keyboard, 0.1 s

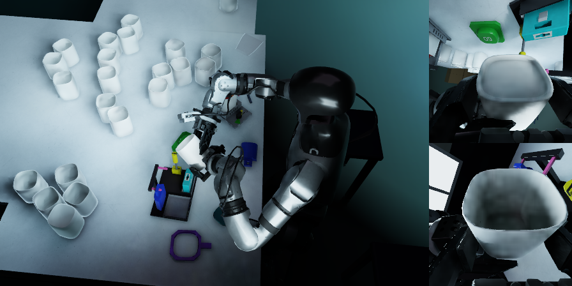R -50 921 599, -31 42 -85, -40 76 51, 71. L -37 938 581, -51 63 59, -66 15 -73, 79. Camera 1090, 0 83 56, 100 0 0

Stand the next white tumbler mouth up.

R> x12 L> d5 r6 s6
